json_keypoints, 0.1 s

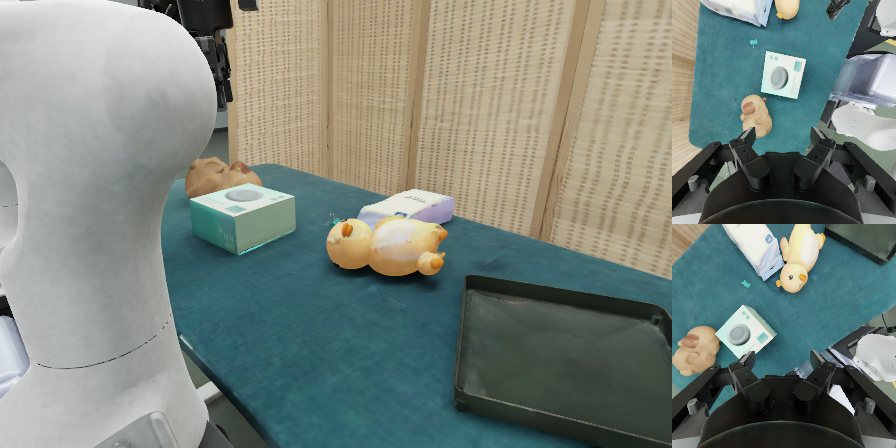R 284 10 305, 10 0 -100, -60 -80 -6, 85. L 339 264 384, 2 -1 -100, -96 -27 -2, 85. Camera -55 -596 364, 65 66 -38, 71 -70 0
{"right": {"points": [272.3, 9.4, 424.3, 315.8, 51.4, 308.1, 252.6, -32.1, 301.7]}, "left": {"points": [335.9, 265.2, 503.9, 288.1, 249.3, 383.0, 389.0, 278.1, 384.9]}}

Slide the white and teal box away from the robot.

{"right": {"points": [269.2, 52.1, 392.2, 303.4, 100.5, 275.4, 258.3, 5.9, 270.1]}, "left": {"points": [333.6, 268.2, 514.7, 285.5, 248.7, 394.4, 383.8, 285.3, 395.0]}}
